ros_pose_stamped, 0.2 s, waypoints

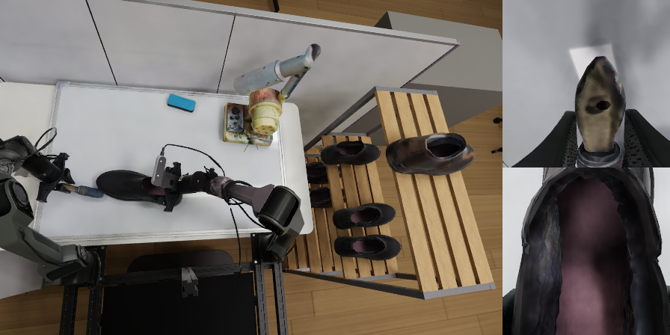R 217 74 101, 12 61 -79, 98 -19 0, 74. L 243 367 57, -24 -25 -94, 96 -23 -18, 25. Camera 2 7 1057, 27 -25 -93, -9 -97 24
right_pose: {position: {x: 0.2173, y: 0.0739, z: 0.1012}, orientation: {x: -0.728, y: -0.603, z: -0.252, w: 0.207}}
right_gripper: {position: 0.0738}
left_pose: {position: {x: 0.2431, y: 0.3673, z: 0.0566}, orientation: {x: 0.765, y: 0.620, z: -0.172, w: 0.022}}
left_gripper: {position: 0.0254}

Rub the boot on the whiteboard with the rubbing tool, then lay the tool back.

right_pose: {position: {x: 0.2171, y: 0.0730, z: 0.0973}, orientation: {x: -0.728, y: -0.607, z: -0.246, w: 0.203}}
right_gripper: {position: 0.0330}
left_pose: {position: {x: 0.2430, y: 0.3674, z: 0.0573}, orientation: {x: 0.765, y: 0.620, z: -0.173, w: 0.022}}
left_gripper: {position: 0.0000}
